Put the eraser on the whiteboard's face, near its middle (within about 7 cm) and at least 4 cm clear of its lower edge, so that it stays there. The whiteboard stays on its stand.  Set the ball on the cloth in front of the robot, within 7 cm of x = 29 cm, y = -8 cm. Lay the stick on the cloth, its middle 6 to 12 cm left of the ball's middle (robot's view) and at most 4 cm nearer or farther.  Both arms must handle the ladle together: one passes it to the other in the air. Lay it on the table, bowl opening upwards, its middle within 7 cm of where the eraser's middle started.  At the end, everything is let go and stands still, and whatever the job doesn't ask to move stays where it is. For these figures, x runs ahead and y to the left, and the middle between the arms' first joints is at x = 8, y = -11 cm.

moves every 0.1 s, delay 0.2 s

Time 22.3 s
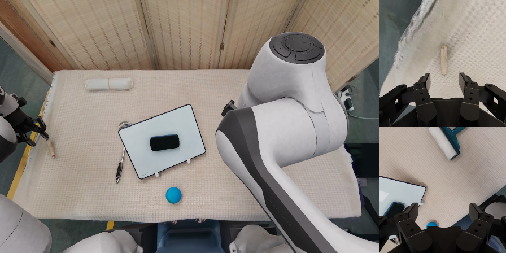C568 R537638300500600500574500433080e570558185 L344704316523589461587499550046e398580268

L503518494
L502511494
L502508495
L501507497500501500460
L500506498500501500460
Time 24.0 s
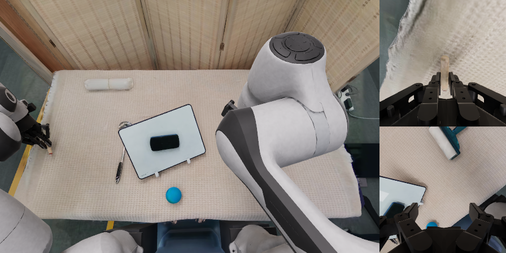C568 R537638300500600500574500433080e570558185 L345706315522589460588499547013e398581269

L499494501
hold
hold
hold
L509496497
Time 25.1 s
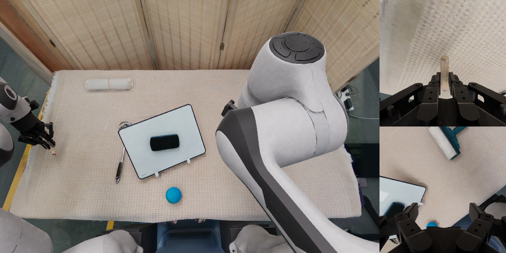C568 R537638300500600500574500433080e570558185 L364698308522589459588500547013e408568260

L559501473
L559501473
L560502473501498500490
L559503473
L559504473501498500490
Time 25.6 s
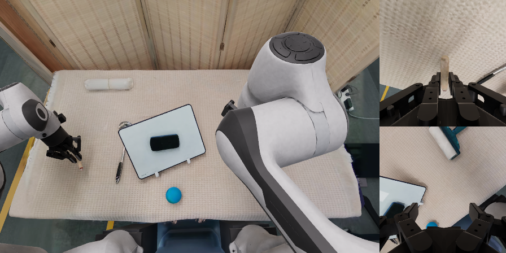C568 R537638300500600500574500433080e570558185 L394699294522589460587500549013e420557246

L559504474
L559504474501498500490
L558505474
L558506473501498500490
L559508474
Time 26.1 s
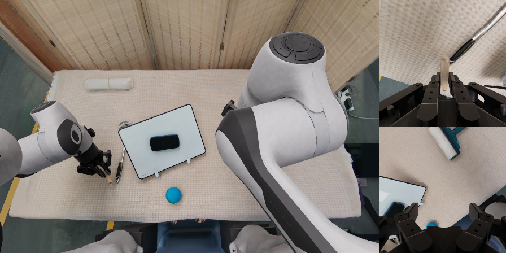C568 R537638300500600500574500433080e570558185 L424701280523589460586500551013e429552233

L559509474501498500490
L555511476
L552512477501498500490
L539513483
L528515488
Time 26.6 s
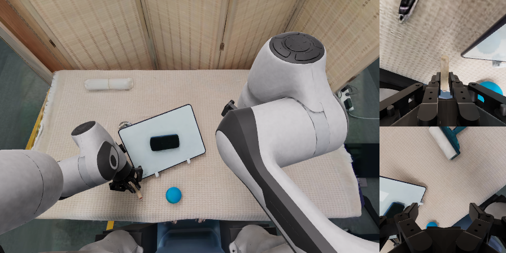C568 R537638300500600500574500433080e570558185 L452705266524589461585500553013e436550228

L512516496
L505516499
L501512502
L501508501
L501504501
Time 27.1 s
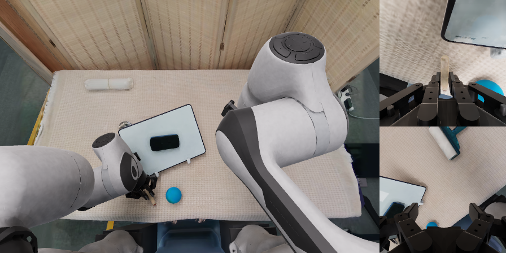C568 R537638300500600500574500433080e570558185 L460713263524589462584500554013e439552234

hold
L500501501500500500527
L501500500500500500527
L501500500500500500527
L500500500500500500518
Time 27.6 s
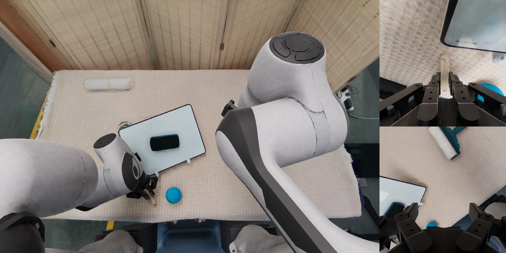C568 R537638300500600500574500433080e570558185 L460714263524589462584500554022e439553237

L500500500500499500509
hold
hold
L497491504500501500500
L494482508
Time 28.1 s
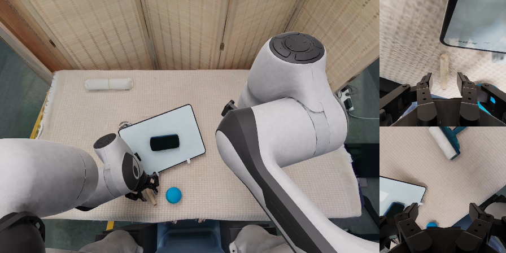C568 R537638300500600500574500433080e570558185 L460714263524589462584500554040e439552235

L492476510504511496500
L491477509508520492500
L492485505509525492510
L492489504509526492510
L492491504509527492508
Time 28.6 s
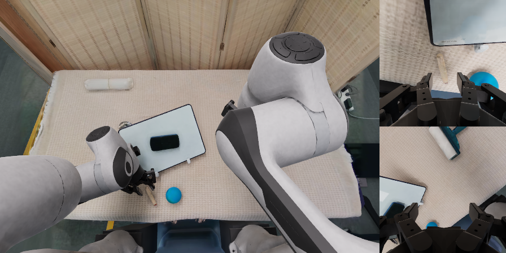C568 R537638300500600500574500433080e570558185 L457704268523591465595488530042e437550225

L492491504509527492500
L491491504509527493500
L492491504508527493500
L492492504508527493500
L491493504508527493500
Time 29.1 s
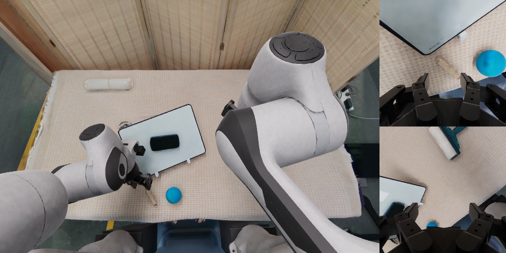C568 R537638300500600500574500433080e570558185 L453700271519593470594473477050e435549216

L490493505508528493500
L490494505508528494500
L490494505508528495500
L490495504508528495500
L489495504508528495500
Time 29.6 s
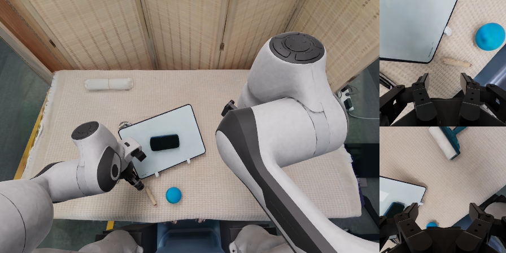C568 R537638300500600500574500433080e570558185 L449697274516595475564471429050e433549211

L489496505507528495500
L490496505507528495500
L490496506507528496500
L489496506507528496500
L489496505506529497500
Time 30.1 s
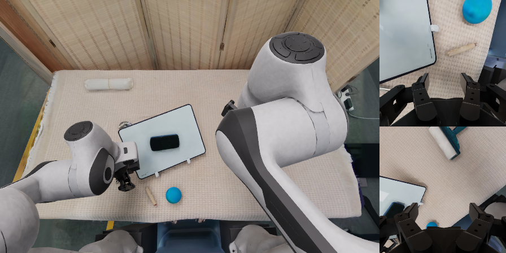C568 R537638300500600500574500433080e570558185 L444695277512597480516479404050e431550206

L489497505506529497500
L489497506506528497500
L489497505506528497500
L489497505506529498500
L490498506506529499500
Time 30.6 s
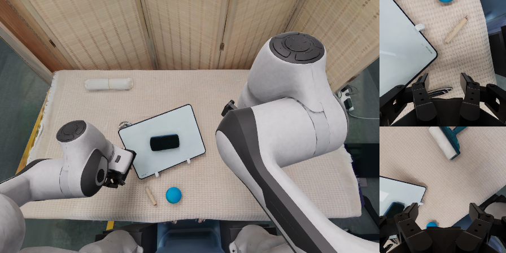C568 R537638300500600500574500433080e570558185 L438693280509599486462490408050e428550204

L490498506505529499500
L489499506505529499500
L489499506505529499500
L489499506505529499500
L490500506504529500500
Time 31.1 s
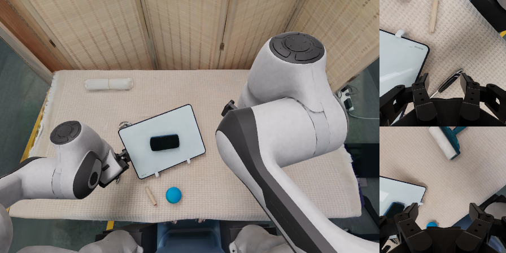C568 R537638300500600500574500433080e570558185 L433692284504600492419499442050e425551202

L490501506504529500500
L490502507504529501500
L488506507503528501500
L488509507503527501500
L491513506502518501500
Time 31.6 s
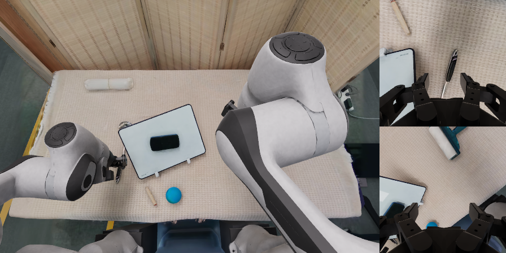C568 R537638300500600500574500433080e570558185 L428693287501600498400501493050e423551205

L494515505502511501500
L498511502500505501500
L499504501
L499498501
hold
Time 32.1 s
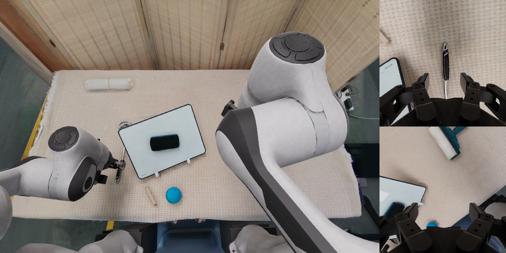C568 R537638300500600500574500433080e570558185 L425698289499600500401499512050e424550213

hold
hold
L500507500
L499515501
L499528503
L499534504
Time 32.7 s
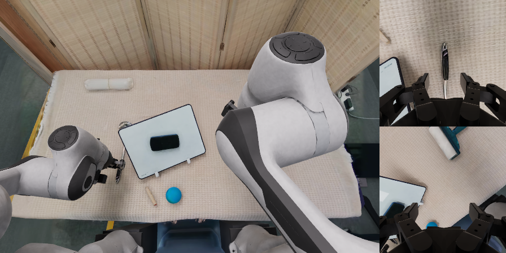C568 R537638300500600500574500433080e570558185 L425700289499600499401500512050e425550218

L499529504
L500522503
L500514502
L500512501
L499509501501501500460
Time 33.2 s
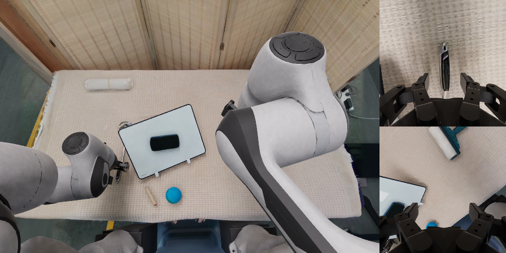C568 R537638300500600500574500433080e570558185 L425713290500600499401500512050e433553238

L499506501501501500460
L498504500500500500460
L500502500500500500463
L500501501500500500472
L499500501500500500482
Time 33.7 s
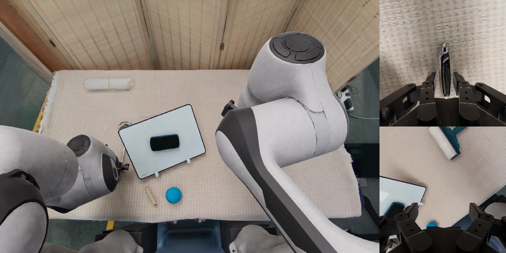C568 R537638300500600500574500433080e570558185 L425716290500600500401500513018e436554243

L499500500500500500484
L500500500500500500484
L500493500500500500484
L500487500
L501474499
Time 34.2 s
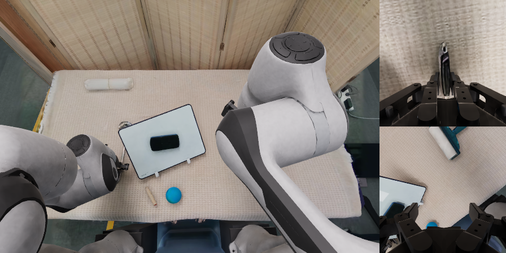C568 R537638300500600500574500433080e570558185 L425715290499600500401500513016e433554240

L500468498
L498470499e476491447
L498475499
L500491499
L502499499
